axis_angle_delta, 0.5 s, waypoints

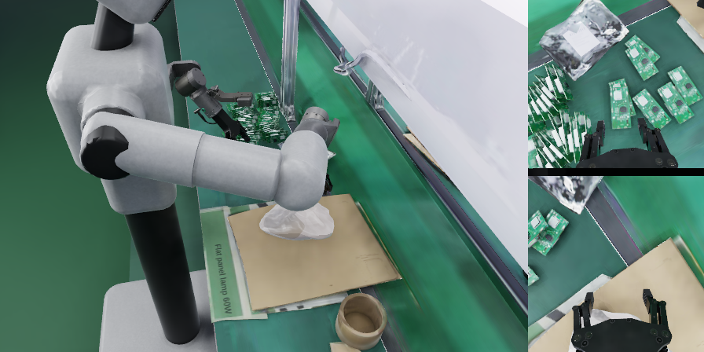R 431 16 64, 13 20 -97, 84 -54 0, 72. L 281 263 54, 57 -25 -78, -40 -92 0, 49. Camera 131 -784 869, 15 73 -67, 98 -20 0

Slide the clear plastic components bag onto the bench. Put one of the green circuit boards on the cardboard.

right position: -2.1 -2.6 -3.5; rotation: 0.78 0.00 -0.62 0.8
left position: 0.7 -0.4 -2.8; rotation: -0.13 -0.82 -0.55 0.3; gripper: 4.8
